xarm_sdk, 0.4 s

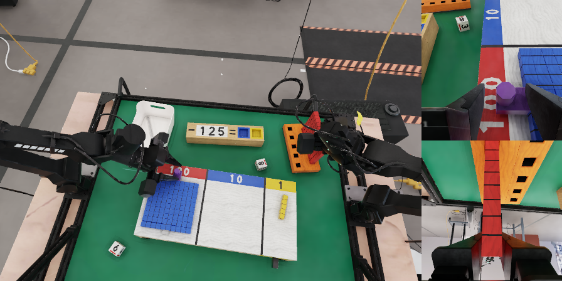R 210 -304 124, 74 10 -67, -15 99 -1, 14. L 44 135 116, -4 -82 -57, -100 5 0, 39. Camera -198 21 824, 45 3 -89, 9 -100 2
right.set_servo_cartesian([209.7, -304.4, 123.6, -178.7, 47.9, -170.6])
right.set_gripper_position(147)
left.set_servo_cartesian([43.7, 135.0, 116.3, -179.7, -55.5, -93.1])
left.set_gripper_position(415)

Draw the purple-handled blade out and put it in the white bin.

right.set_servo_cartesian([209.5, -304.2, 123.7, -178.6, 47.9, -170.4])
right.set_gripper_position(0)
left.set_servo_cartesian([44.3, 135.1, 115.7, -179.8, -55.5, -92.9])
left.set_gripper_position(0)
